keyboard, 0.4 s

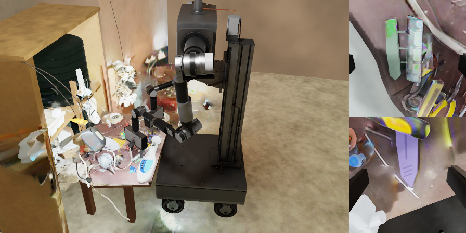R -134 1268 1683, 0 100 0, 56 -1 83, 60. L -232 1255 1449, -4 100 4, -74 -5 67, 82. Base. Camera 1319, 0 56 83, 100 0 0

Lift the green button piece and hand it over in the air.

R> a3 r1 x27 L> x32
